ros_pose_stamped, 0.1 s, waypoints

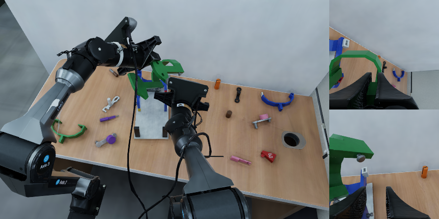R 333 -76 186, 91 10 -40, 4 -99 -17, 27. L 349 14 291, 65 -51 -57, 15 -65 74, 10. Camera -178 -117 807, 56 11 -82, 20 -98 1
right_pose: {position: {x: 0.3335, y: -0.0761, z: 0.1856}, orientation: {x: -0.836, y: 0.030, z: -0.541, w: 0.080}}
right_gripper: {position: 0.0266}
left_pose: {position: {x: 0.3493, y: 0.0145, z: 0.2908}, orientation: {x: 0.862, y: 0.206, z: 0.289, w: 0.362}}
left_gripper: {position: 0.0100}

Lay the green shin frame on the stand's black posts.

right_pose: {position: {x: 0.3334, y: -0.0732, z: 0.2018}, orientation: {x: -0.808, y: -0.059, z: -0.586, w: 0.013}}
right_gripper: {position: 0.0265}
left_pose: {position: {x: 0.3504, y: 0.0130, z: 0.3028}, orientation: {x: 0.854, y: 0.207, z: 0.303, w: 0.368}}
left_gripper: {position: 0.0000}
